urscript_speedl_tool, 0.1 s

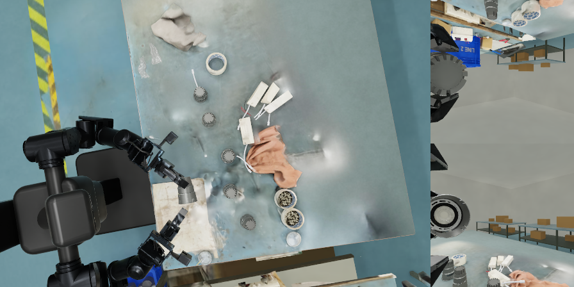R -109 1120 -192, 60 0 80, 0 100 0, 107. L -110 1121 -103, 80 0 -59, 0 -100 0, 60. Camera 1464, 0 100 4, 100 0 0

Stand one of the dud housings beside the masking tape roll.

speedl(in_tool([0.000, 0.000, 0.000, 0.00, 0.00, 0.00]), a=5) # right
rq_move(0) # right
speedl(in_tool([0.024, -0.010, 0.011, 0.05, 0.08, 0.07]), a=5) # left
rq_move(166) # left
